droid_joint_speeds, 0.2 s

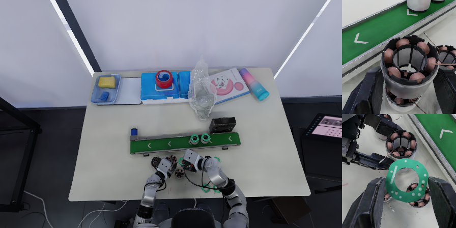R joints -42 -22 24 -22 2 78 50, 293 3 132, 28 65 -70, 91 -41 -1, 40. L joints -5 14 -10 -18 -2 36 -25, 312 63 72, 74 -52 -43, -57 -82 1, 43. Camera 51 51 1084, 46 1 -89, 0 -100 -2

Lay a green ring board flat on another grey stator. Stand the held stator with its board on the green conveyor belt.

[-0.22, 0.42, 0.16, 0.45, -0.07, -0.08, -0.23, 0.62, 0.00, 0.00, 0.00, 0.00, 0.00, 0.00, 0.00, 0.60]
